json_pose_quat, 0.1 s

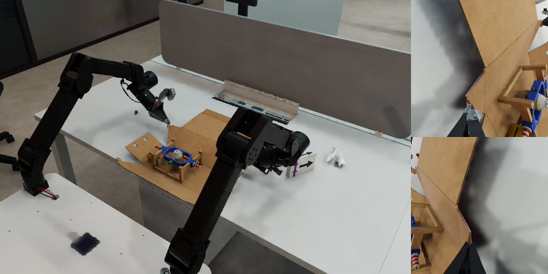R 470 -205 52, 21 81 -55, 37 -58 -72, 3. L 481 160 61, 4 -80 -60, -41 -56 72, 0. Camera -411 -663 833, 67 48 -57, 58 -81 0
{"right": {"position": [0.470, -0.205, 0.052], "rotation": [0.441, -0.871, -0.122, -0.180], "gripper": 0.003}, "left": {"position": [0.481, 0.160, 0.061], "rotation": [0.431, 0.877, -0.179, 0.111], "gripper": 0.000}}

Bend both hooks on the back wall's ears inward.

{"right": {"position": [0.467, -0.203, 0.054], "rotation": [0.417, -0.879, -0.120, -0.198], "gripper": 0.000}, "left": {"position": [0.480, 0.160, 0.061], "rotation": [0.402, 0.890, -0.174, 0.126]}}
